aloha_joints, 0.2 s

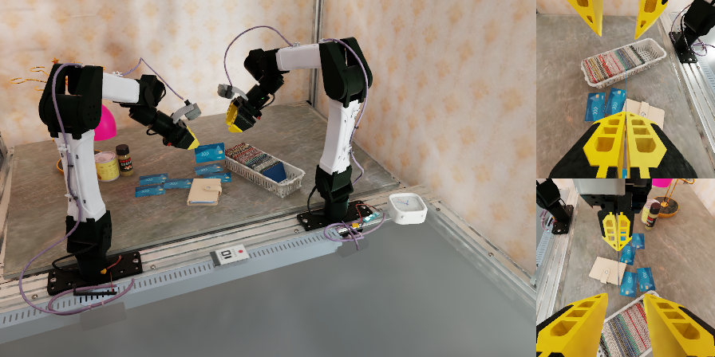R joints 17 86 70 -52 -41 -59, 283 -104 181, 8 71 -70, 99 -10 1, 45. L joints -27 98 72 -37 44 51, 277 6 143, -7 -76 -65, -100 6 4, 0. Camera -795 183 694, 79 -29 -53, -35 -94 0
[-0.477, 1.713, 1.255, -0.647, 0.760, 0.883, 0.00, 0.292, 1.504, 1.223, -0.902, -0.712, -1.027, 0.48]

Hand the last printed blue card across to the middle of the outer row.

[-0.471, 1.701, 1.266, -0.721, 0.788, 0.874, 0.00, 0.355, 1.555, 1.199, -0.906, -0.750, -0.982, 0.47]
